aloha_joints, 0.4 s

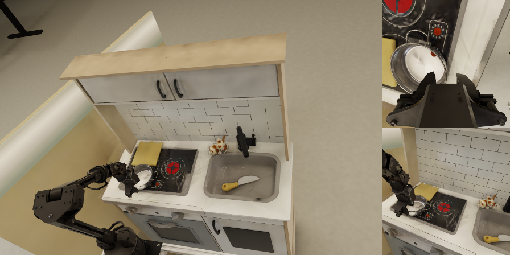R joints 16 -11 55 -3 32 96, 205 55 55, 21 4 -98, -95 -21 -21, 31. Camera -197 -500 851, 59 37 -71, 24 -93 -28
[0.283, -0.197, 0.967, -0.045, 0.556, 1.669, 0.55]

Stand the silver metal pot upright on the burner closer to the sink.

[0.290, -0.163, 0.971, -0.039, 0.517, 1.675, 0.54]
